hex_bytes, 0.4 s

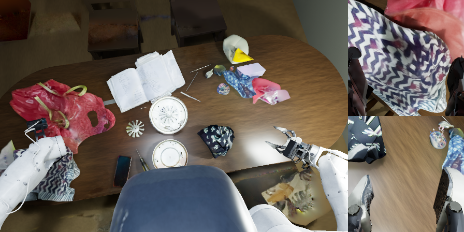R 431 836 158, -77 34 54, 40 -40 82, 70. L -582 885 119, -55 81 18, 80 45 40, 89. Camera 1030, 0 96 28, 100 0 0

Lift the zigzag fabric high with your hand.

7F57FA80180B7FB8016BC82583F8BB9C450A77643F
